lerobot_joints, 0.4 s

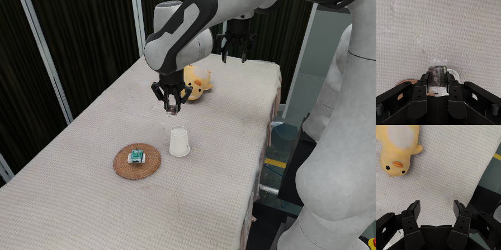R joints -5 -28 6 -157 3 129 18, 364 -244 225, 0 -1 -100, -90 -43 1, 58. L joints -38 14 10 -126 -3 140 8, 492 -2 136, 1 0 -100, -98 -22 -1, 25. Camera 147 643 692, 31 -69 -66, -91 -41 1
{"right_j1.pos": -4.6, "right_j2.pos": -27.7, "right_j3.pos": 5.6, "right_j4.pos": -156.8, "right_j5.pos": 3.0, "right_j6.pos": 128.9, "right_j7.pos": 18.0, "right_grip.pos": 68, "left_j1.pos": -37.5, "left_j2.pos": 13.6, "left_j3.pos": 10.4, "left_j4.pos": -126.4, "left_j5.pos": -3.4, "left_j6.pos": 139.9, "left_j7.pos": 7.8, "left_grip.pos": 29}

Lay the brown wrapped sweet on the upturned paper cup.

{"right_j1.pos": -4.6, "right_j2.pos": -27.7, "right_j3.pos": 5.6, "right_j4.pos": -156.8, "right_j5.pos": 3.0, "right_j6.pos": 128.9, "right_j7.pos": 18.0, "right_grip.pos": 68, "left_j1.pos": -35.6, "left_j2.pos": 9.5, "left_j3.pos": 11.6, "left_j4.pos": -129.9, "left_j5.pos": -2.7, "left_j6.pos": 139.3, "left_j7.pos": 11.0, "left_grip.pos": 0}
